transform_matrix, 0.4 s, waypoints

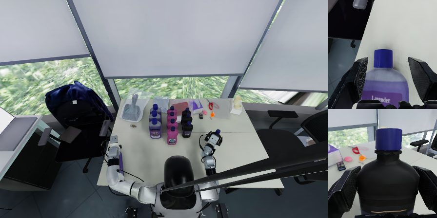R 363 -316 152, 79 -61 -6, -61 -79 1, 73. L 328 410 76, 55 30 -78, 25 -95 -19, 56. Camera -107 62 1010, 64 -1 -76, -3 -100 -1
right matrix: 0.055 -0.614 0.788 0.363 -0.035 -0.789 -0.613 -0.316 0.998 0.006 -0.065 0.152; gripper: 0.073
left matrix: 0.799 0.250 0.547 0.328 0.094 -0.950 0.297 0.410 0.594 -0.185 -0.783 0.076; gripper: 0.056

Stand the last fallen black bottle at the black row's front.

right matrix: 0.058 -0.615 0.787 0.363 -0.033 -0.789 -0.614 -0.317 0.998 0.009 -0.066 0.152; gripper: 0.069
left matrix: 0.800 0.261 0.540 0.326 0.098 -0.945 0.312 0.414 0.592 -0.197 -0.782 0.077; gripper: 0.057
